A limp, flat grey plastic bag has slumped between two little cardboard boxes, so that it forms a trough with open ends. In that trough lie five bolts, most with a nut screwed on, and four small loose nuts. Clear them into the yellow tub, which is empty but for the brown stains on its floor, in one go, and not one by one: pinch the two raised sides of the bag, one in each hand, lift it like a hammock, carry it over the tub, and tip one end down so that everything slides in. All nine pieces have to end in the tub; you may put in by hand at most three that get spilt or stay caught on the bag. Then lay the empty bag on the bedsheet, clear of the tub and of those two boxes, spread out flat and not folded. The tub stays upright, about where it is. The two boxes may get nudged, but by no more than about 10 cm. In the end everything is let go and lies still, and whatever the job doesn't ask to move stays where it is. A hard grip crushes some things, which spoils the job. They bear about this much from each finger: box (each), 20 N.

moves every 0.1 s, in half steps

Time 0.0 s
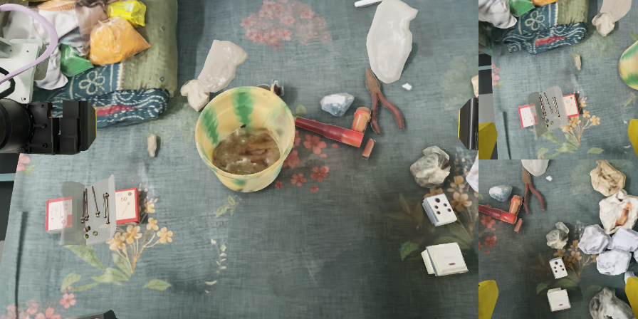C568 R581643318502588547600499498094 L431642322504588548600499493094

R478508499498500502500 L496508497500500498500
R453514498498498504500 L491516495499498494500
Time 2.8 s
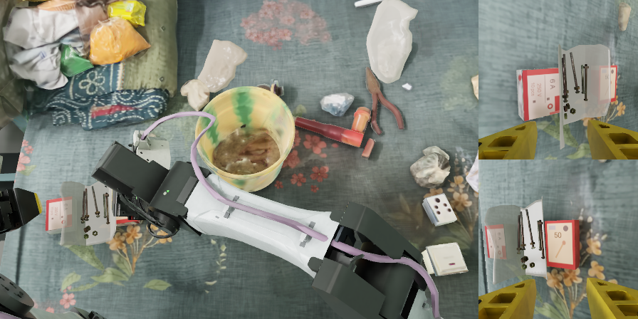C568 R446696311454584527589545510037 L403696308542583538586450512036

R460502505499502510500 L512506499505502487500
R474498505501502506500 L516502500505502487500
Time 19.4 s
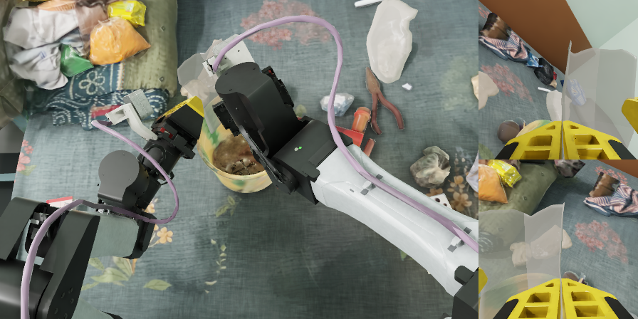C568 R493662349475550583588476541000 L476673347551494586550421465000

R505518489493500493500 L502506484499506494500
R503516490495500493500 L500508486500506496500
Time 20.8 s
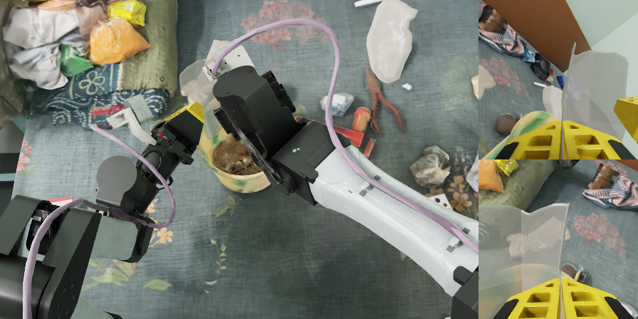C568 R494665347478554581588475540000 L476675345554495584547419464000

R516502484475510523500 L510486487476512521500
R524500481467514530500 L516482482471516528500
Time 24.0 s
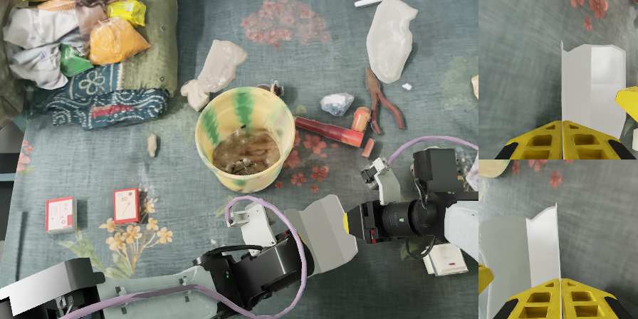C568 R538713303433573514574564523000 L516711295546574550574438524000

R498506484 L498502502
R498506486 L498502502
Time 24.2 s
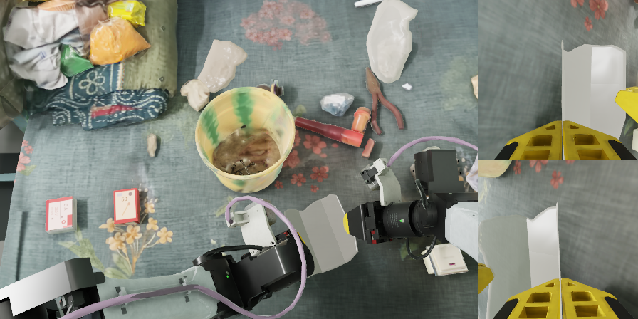C568 R538713303432572515573564523000 L516711295546574550574438524000

R498506486 L498502502
R498506486 L498502502
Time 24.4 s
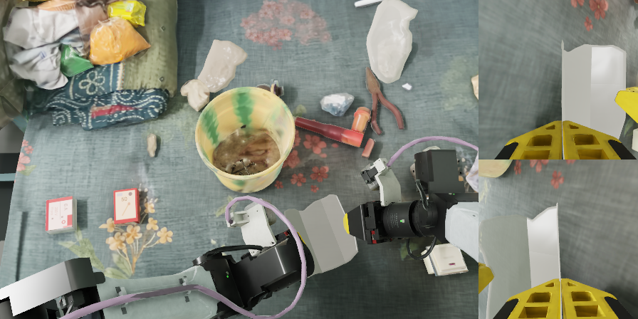C568 R538713303432572515573564524000 L516711295546574550574437525000

R498506486 L498502502
R498506486 L498502502
R498506486 L498502502
R499502490
R499498494 L498500502
R499498494
R499498494
R501498494496500500514
R501498494496500500508
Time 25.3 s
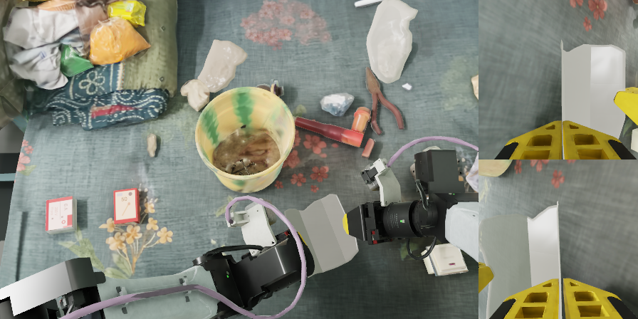C568 R538713303432572514573564524007 L517710295547573550573436524000

R503494496496500500509 L498500500502498500514
R509490505 L490504497500498504508
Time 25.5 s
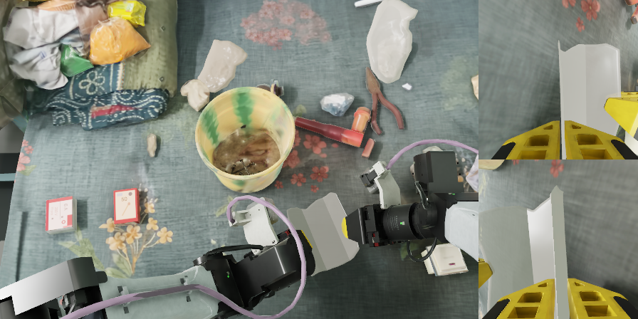C568 R538714301432572511573565522010 L518710296548572551572435524006

R522476515504500500513 L477500495499498506514
R533460524506500499510 L467496492499500508507
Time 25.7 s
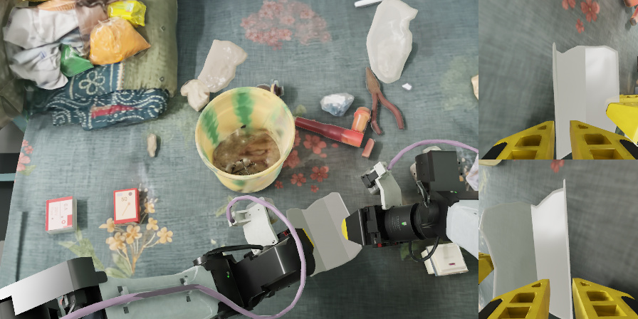C568 R539713301432572511573565522019 L518710296548571551572435525013

R544436529508500499516 L450470484499500508517
R547420522506498499511 L437446477499500506512
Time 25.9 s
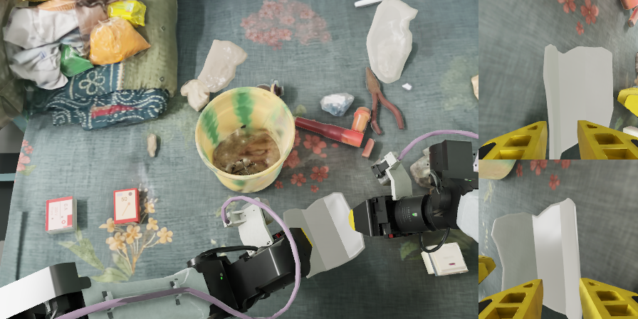C568 R542710304432572512573565522026 L516708295548571551572435525022

R540410511504498500512 L433416478499500508516
R533402504502498500506 L433404478497500512510
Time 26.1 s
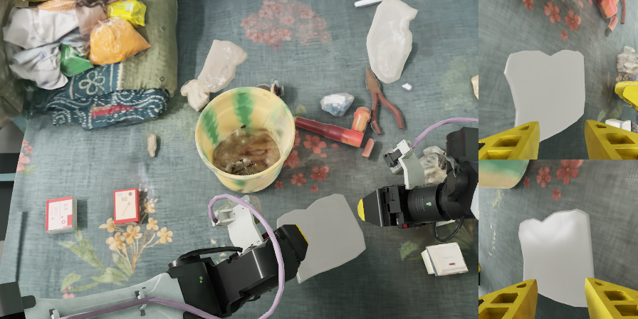C568 R546702307432572513573565522036 L512697294551569552569431524034

R517428494 L445444482496500517506
R507456489 L462478488496500517500
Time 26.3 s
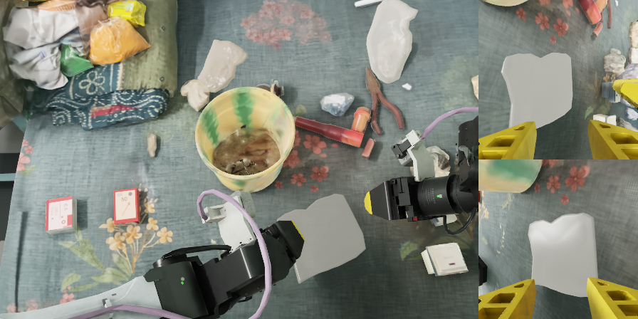C568 R547697307432572513573565523038 L510690293551568553568431523037

R503482488 L469514492494500519500
R503488494 L475520493494500517500
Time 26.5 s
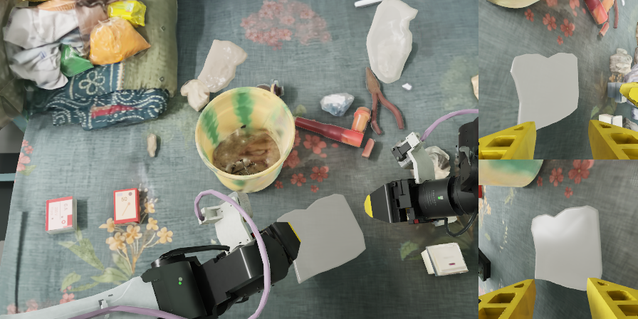C568 R547696305431572511572566522038 L508691292548570552571434524038

R504488502 L483510496497500512500
R505488505508500499500 L488506497497500508500
